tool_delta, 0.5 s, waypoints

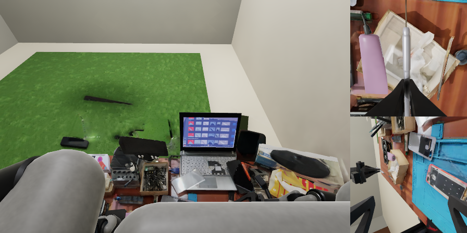R 233 681 198, -86 50 13, 50 87 0, 89. L -181 731 132, 18 98 1, 4 0 -100, 6. Base. Camera 864, 0 72 70, 100 0 0

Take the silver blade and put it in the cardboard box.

R500500500500500500501 L498505519500500500494 B500500500
